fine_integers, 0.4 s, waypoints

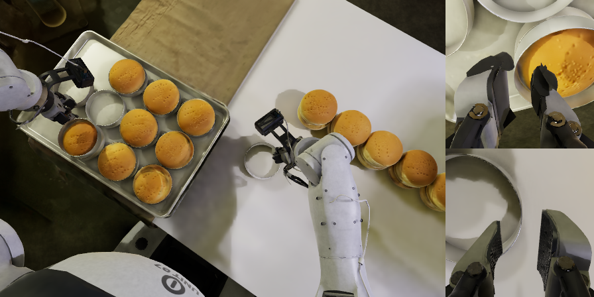R 488 -40 25, 14 36 -92, 94 -34 0, 28. L 245 466 124, 10 -3 -99, -35 -94 -1, 13. Camera 238 -7 904, 18 11 -98, 54 -84 0
48830,-3981,2488,-23584,-16519,-4769,2769,24516,46615,12449,30758,-5528,1553,1342

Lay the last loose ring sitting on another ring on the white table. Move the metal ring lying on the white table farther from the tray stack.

48835,-3906,2518,-23588,-16526,-4785,2622,23962,47676,12495,30741,-5490,1611,1304
